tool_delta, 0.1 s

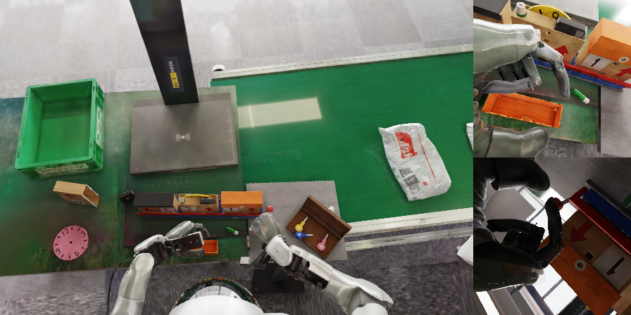R 89 1213 297, 28 86 43, -77 -7 63, 0, tips 25 121 109, 24 125 110, 2 108 56, -15 114 66, -36 110 60. L -118 1153 239, 74 60 -30, -32 -7 -94, 35, tips 21 -111 124, 23 -157 127, 2 -109 60, -15 -115 69, -37 -114 64. Camera 1300, -1 90 43, 100 1 0

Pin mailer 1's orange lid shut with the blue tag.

R468429535519494508500i500500500 L500500500500500500502t500499499
